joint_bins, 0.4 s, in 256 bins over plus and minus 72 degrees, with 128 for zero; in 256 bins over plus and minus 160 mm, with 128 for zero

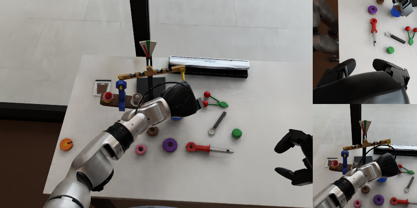R joints 42 -63 -31 -32 11 22 8, 197 -272 127, 16 55 -82, 98 -15 9, 33, tips -14 57 126, -14 99 124, -48 37 56. L joints -58 6 -46 45 85 -15 6, 376 -57 38, 25 6 -97, 25 -97 0, 51, tips 26 55 123, 29 116 129, 51 42 48. Camera 0 -6 709, 50 1 -86, 1 -100 -1

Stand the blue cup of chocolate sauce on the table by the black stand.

128 128 128 128 128 128 128 80 128 128 128 128 128 128 128 128 128 128 126 127 133 129 129 132 10 128 128 128 128 128 128 128 128 128
